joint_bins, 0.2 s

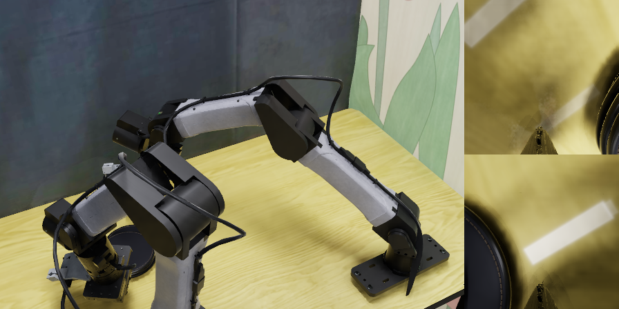R joints 41 143 120 -51 -19 -12, 372 168 21, -2 40 -92, 82 -51 -24, 0. L joints 23 82 35 -39 14 -32, 209 271 16, 15 -21 -97, 78 -57 24, 0. Camera -488 415 905, 68 -37 -63, -48 -88 0

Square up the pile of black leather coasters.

128 128 127 128 128 128 0 127 128 128 128 128 127 0
